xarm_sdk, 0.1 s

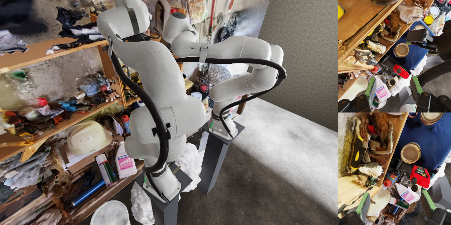R 327 -20 467, 39 8 -92, -83 -40 -39, 86. L 322 111 614, 34 -32 -89, -71 -71 -1, 60. Camera -425 614 976, 54 -52 -66, -69 -72 0
right.set_servo_cartesian([327.2, -19.5, 467.4, -157.1, -5.3, -66.4])
right.set_gripper_position(850)
left.set_servo_cartesian([322.2, 111.5, 613.5, -179.1, -27.5, -45.4])
left.set_gripper_position(600)

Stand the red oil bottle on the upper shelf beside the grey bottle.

right.set_servo_cartesian([301.7, 1.7, 388.2, -157.2, -16.6, -49.3])
left.set_servo_cartesian([298.5, 130.9, 581.1, -179.9, -28.4, -38.2])
left.set_gripper_position(599)
